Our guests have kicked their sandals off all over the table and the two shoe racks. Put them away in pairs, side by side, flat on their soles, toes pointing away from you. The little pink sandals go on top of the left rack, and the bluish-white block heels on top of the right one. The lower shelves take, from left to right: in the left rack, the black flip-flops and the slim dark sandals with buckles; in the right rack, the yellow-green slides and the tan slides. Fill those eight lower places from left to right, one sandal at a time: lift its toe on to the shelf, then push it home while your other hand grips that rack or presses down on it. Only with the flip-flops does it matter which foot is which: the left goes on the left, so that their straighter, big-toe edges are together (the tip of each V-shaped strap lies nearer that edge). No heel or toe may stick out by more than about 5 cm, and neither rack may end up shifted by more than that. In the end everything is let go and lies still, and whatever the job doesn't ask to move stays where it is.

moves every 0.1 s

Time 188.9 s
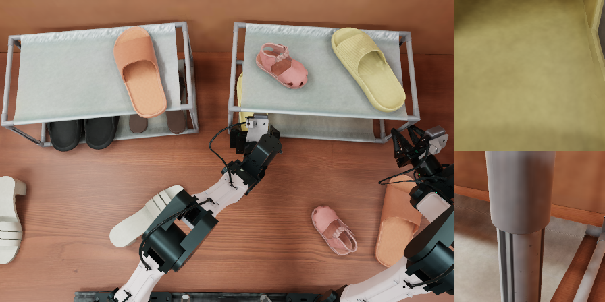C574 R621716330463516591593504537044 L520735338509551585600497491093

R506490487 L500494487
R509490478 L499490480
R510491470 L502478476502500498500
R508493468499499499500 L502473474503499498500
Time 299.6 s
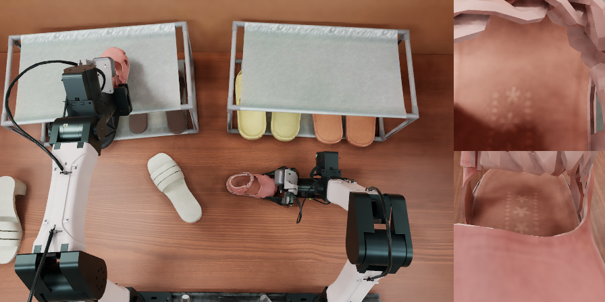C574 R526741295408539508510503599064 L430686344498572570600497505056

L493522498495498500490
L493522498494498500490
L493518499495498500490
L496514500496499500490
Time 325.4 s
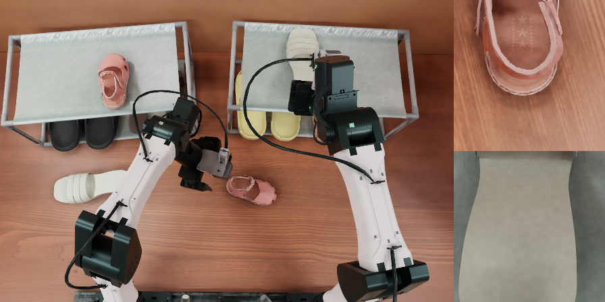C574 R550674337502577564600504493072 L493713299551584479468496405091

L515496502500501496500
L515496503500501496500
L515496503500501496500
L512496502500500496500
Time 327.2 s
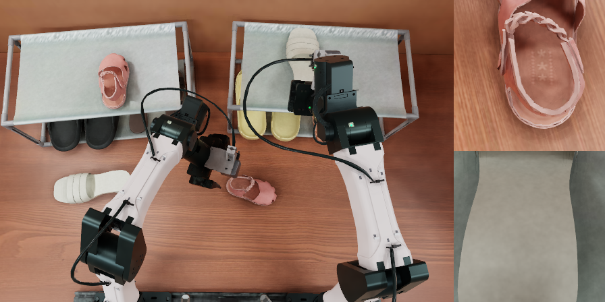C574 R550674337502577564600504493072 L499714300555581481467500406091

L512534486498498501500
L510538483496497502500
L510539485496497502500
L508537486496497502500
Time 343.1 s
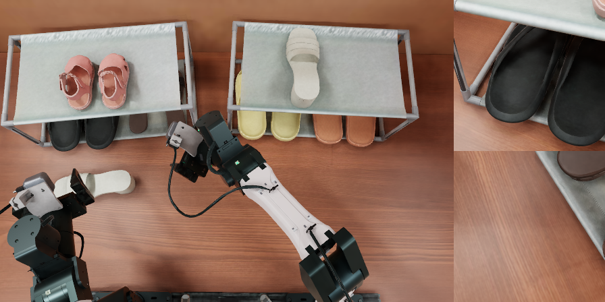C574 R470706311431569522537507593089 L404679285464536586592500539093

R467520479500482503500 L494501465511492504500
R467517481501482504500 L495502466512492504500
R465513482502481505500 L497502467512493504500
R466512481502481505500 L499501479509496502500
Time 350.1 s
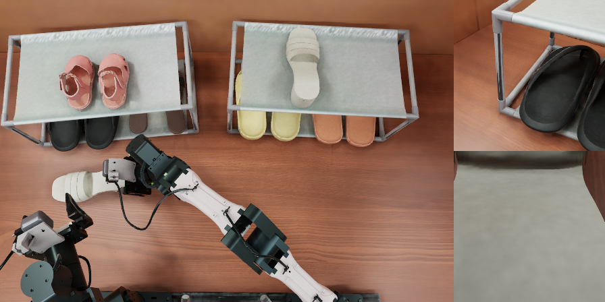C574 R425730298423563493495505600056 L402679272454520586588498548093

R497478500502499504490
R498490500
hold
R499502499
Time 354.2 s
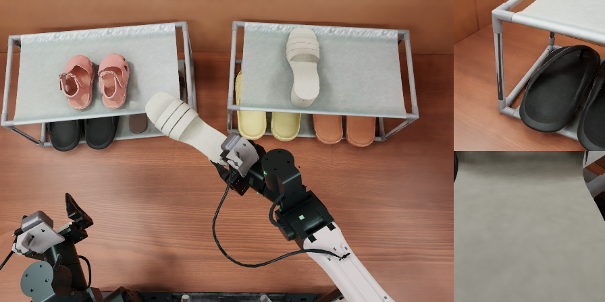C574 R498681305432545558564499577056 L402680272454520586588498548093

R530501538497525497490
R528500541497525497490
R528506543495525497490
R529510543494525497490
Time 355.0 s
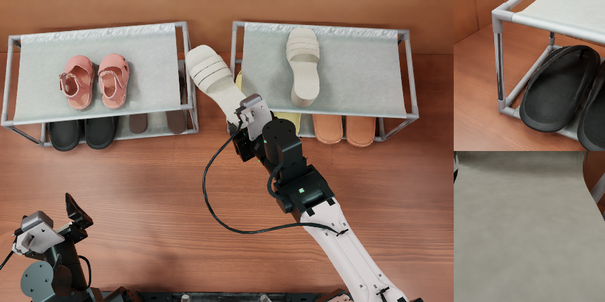C574 R509677324457550576588502548056 L402680272454520586588498548093

R530510542494526498490
R531511541494527498490
R532512541494528498490
R531513541494529498490
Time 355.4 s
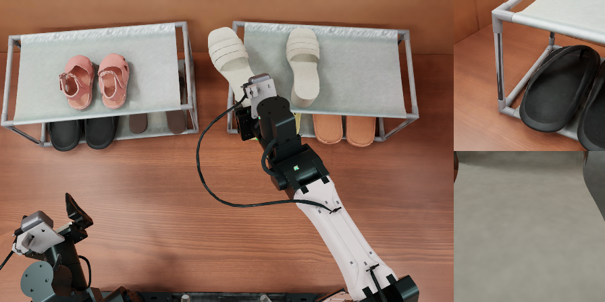C574 R515677335473554579596505529056 L402680272454520586588498548093

R531515538494531497490
R530517536493532497490
R526515526496526497490
R522519519498521497490
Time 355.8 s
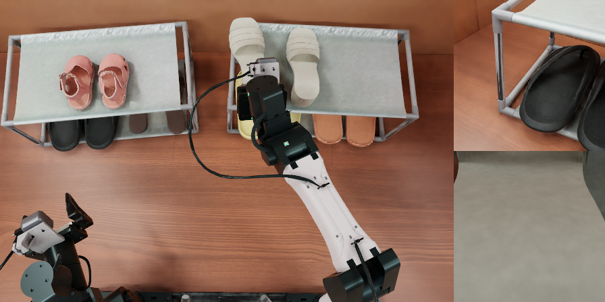C574 R519679343490560580600506507056 L402680272454520586588498548093

R520523512498517496490
R517522510498514495490
R515525508498511495490
R514524507498509495490
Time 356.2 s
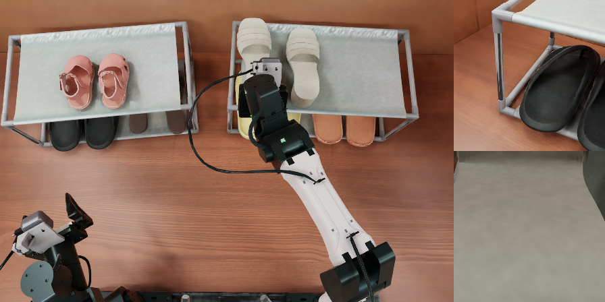C574 R521681344496560580600507500056 L402680272454520586588498548093

R514525506499508495490
R514529504498507494490
R514535502496507493490
R515539500494507493490
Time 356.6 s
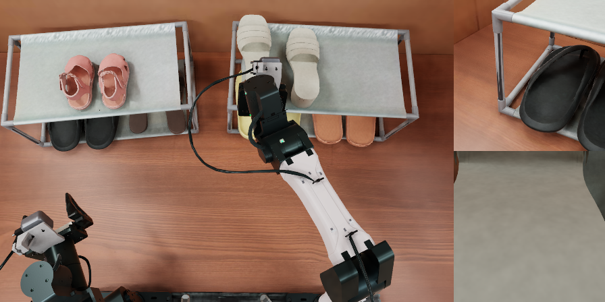C574 R520681345495558581600508500056 L402680272454520586588498548093

R515537501495507493490
R514535501496507493490
R515533501495507493490
R515531501495507493490
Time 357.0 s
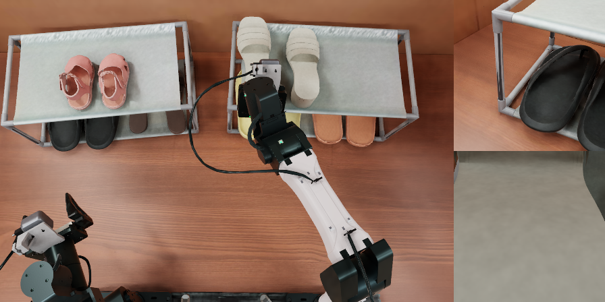C574 R520683346496558582600508500056 L402680272454520586588498548093

R515529501495507493490
R514529501495507493490
R514529501495507493490
R513526500496506494490
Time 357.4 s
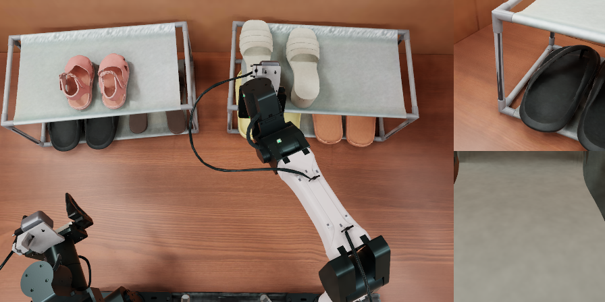C574 R522687346499560580600505497056 L402680272454520586588498548093

R510518499497504496490
R506506500499503498490
R504504500
R503504500
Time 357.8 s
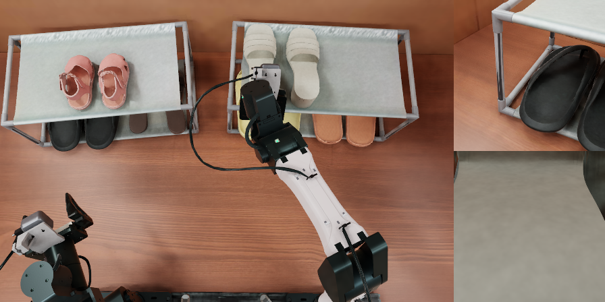C574 R523689345503560580600503494056 L402680272454520586588498548093

R501504499
R500503499
R500503499
R500503499
R500503499
R500503500
R500503500
R500503500
R500502500
R500502500
R500502500
R500502500
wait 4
R500502500500499500516
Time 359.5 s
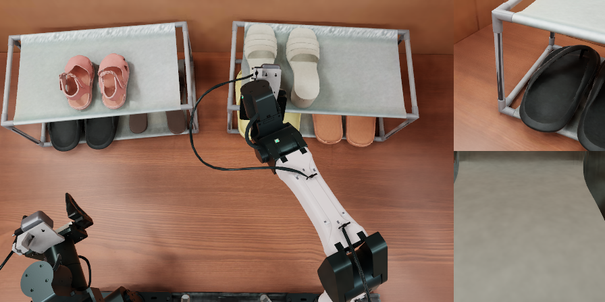C574 R523689345503560580600503494057 L402680271454520586588498548093

R500502500500499500516
R500501500500499500512
R499497500
R499495500
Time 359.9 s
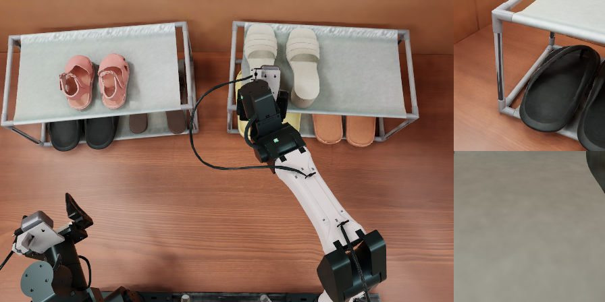C574 R523691345504562579600502494071 L402680271454520586588498548093

R500495500
R499495500
R499494500
R498486497
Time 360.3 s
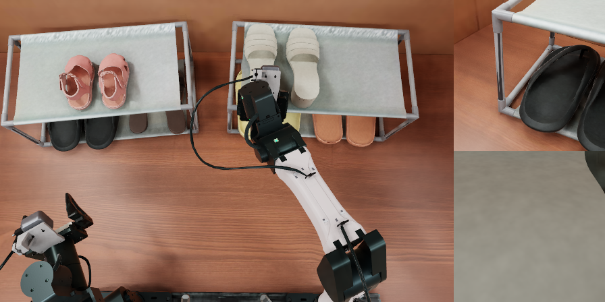C574 R524692345504562579600502493071 L402680271454520586588498548093

R498480493
R498460483
R497438475503500502500
R499430474509498504500
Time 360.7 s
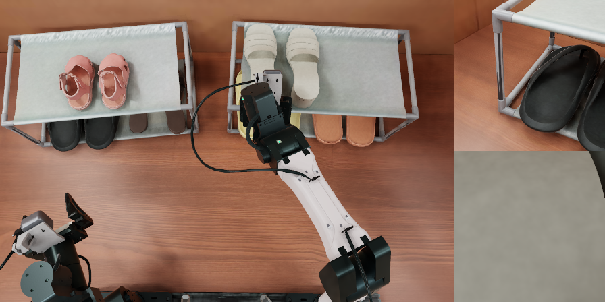C574 R526689339506567574600498494071 L402680271454520586588498548093

R498434474514495506500
R504458465512493505500
R507485458507491502500
R507498456504490501500
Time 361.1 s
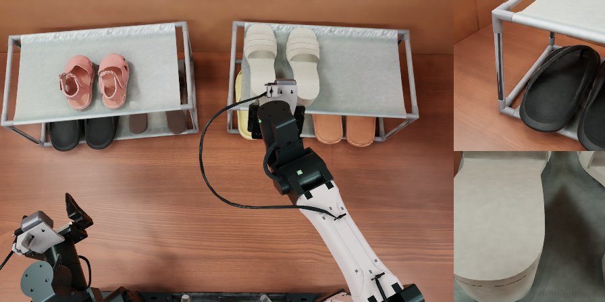C574 R529677329499557582600503499071 L402680271454520586588498548093

R503497469503491501500
R504493469505491501522
R505494465506491502522
R508496457506490501510
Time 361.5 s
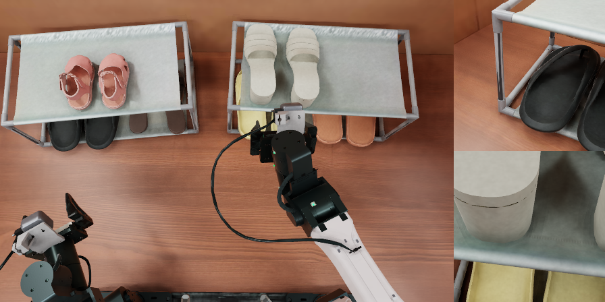C574 R531679318492554584600504507092 L402680271454520586588498548093

R504492469505492501500
R505493470505492501500
R507498467505491502500
R511500460506490502500
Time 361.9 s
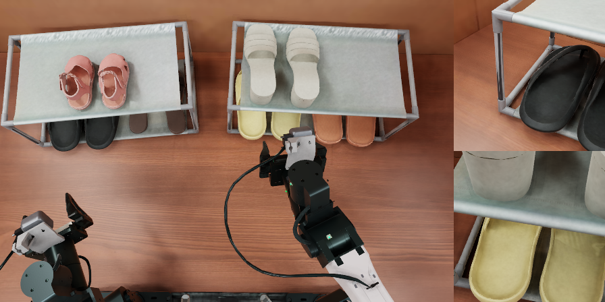C574 R535679306486550586599504513092 L402680271454520586588498548093

R506495471506492502500
R505495471506492501500
R506500467505491501500
R509502462506491501500
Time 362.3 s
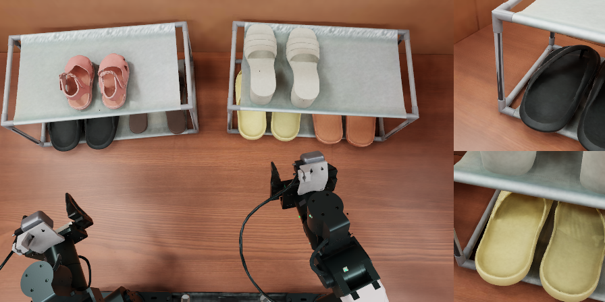C574 R538679296480544588598504520092 L402680271454520586588498548093

R505498470506492501500
R503500475504492501500
R502503478503493500500
R502503478503493500500
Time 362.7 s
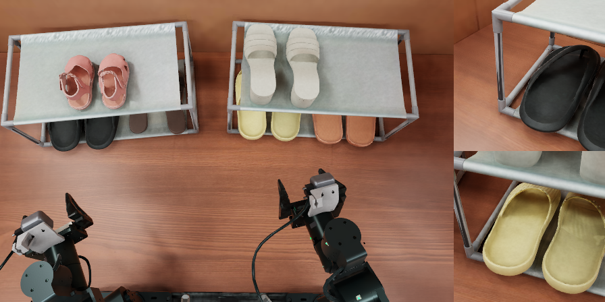C574 R541679287475538589597504525092 L402680271454520586588498548093

R499501485502494500500
R499501488501495500500
R499501488501496501500
R500503488501496501500
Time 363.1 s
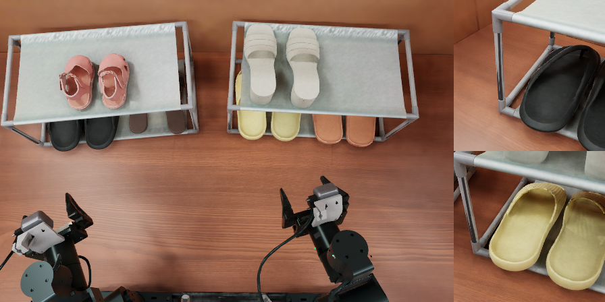C574 R542679284472536589596503529092 L402680271454520586588498548093

R500502489501496501500
R500501489501496500500
R499501489501496500500
R499503490501496500500
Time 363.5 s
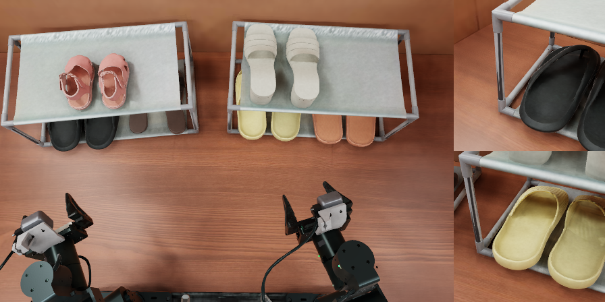C574 R543679280470533590595503530092 L402680271454520586588498548093

R499502492501497500500
R498501495
R497501497
R498501497
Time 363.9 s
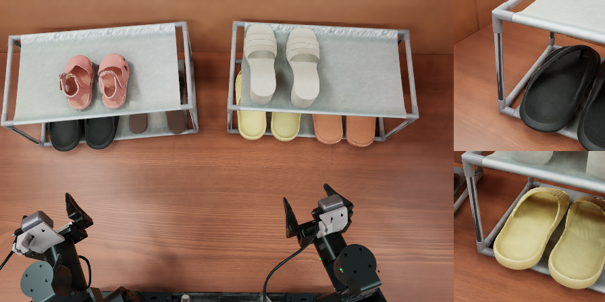C574 R543679279470532590595503531092 L402680271454520586588498548093

R498501497
R497501498
R498501498
R499501499
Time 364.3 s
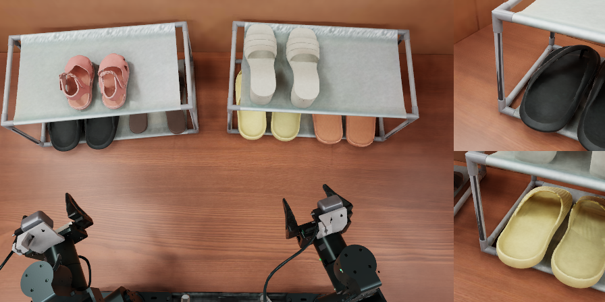C574 R543679279469532589595503532092 L402680271454520586588498548093

hold
hold
hold
hold
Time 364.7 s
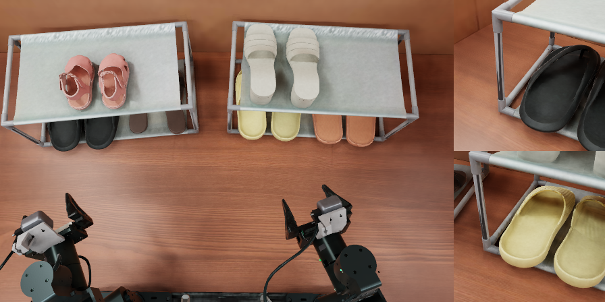C574 R542679279468532589594503533092 L402680271454520586588498548093

hold
hold
hold
hold
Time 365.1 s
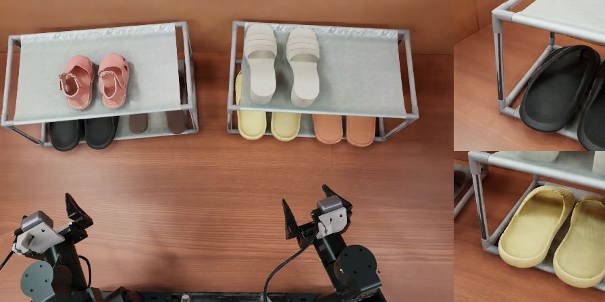C574 R543679279468532589594503533092 L402680271454520586588498548093

hold
hold
hold
hold
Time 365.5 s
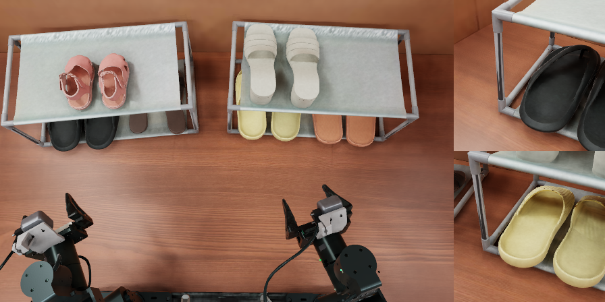C574 R543679279468532589594503533092 L402680271454520586588498548093

hold
hold
hold
hold
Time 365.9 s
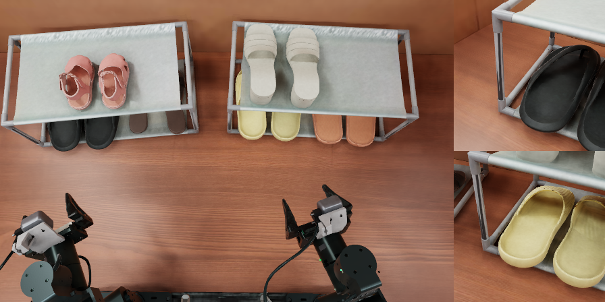C574 R543679279468532589594503533092 L402680271454520586588498548093

done
